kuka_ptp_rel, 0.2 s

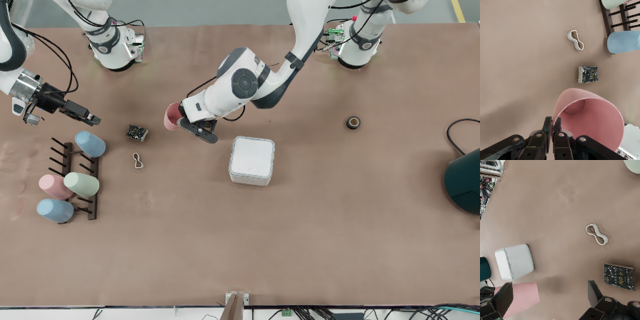R joints -19 -15 10 -151 64 123 -28, 442 -440 239, 21 69 -69, -32 -62 -71, 84. L joints -51 38 -4 -84 -38 136 -10, 420 -150 209, -18 -53 -83, -25 -79 56, 3. Camera 873 34 1054, -35 -1 -94, 0 100 -2

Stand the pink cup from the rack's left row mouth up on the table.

R: PTP_REL {A1 -1.35, A2 -0.13, A3 2.47, A4 0.78, A5 -8.61, A6 3.57, A7 7.25}
R: GRIP(84.9)
L: PTP_REL {A1 -4.00, A2 3.26, A3 3.86, A4 5.90, A5 7.52, A6 -5.99, A7 -7.12}
L: GRIP(0.1)
